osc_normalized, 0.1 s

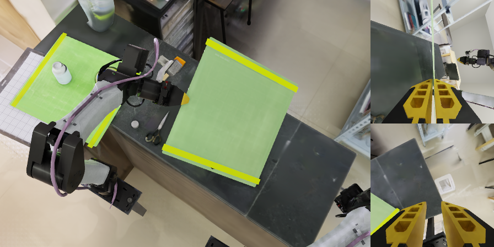R 278 -393 180, 27 -13 -95, -43 -90 0, 26. L 310 128 206, 38 -83 -40, -24 -51 83, 2. Camera -19 -69 1009, 31 18 -93, 51 -86 0

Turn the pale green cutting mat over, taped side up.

[0.000, 0.000, 0.000, 0.000, 0.000, 0.000, 0.42, 0.039, 0.004, -0.073, -0.018, 0.079, -0.038, 1.00]
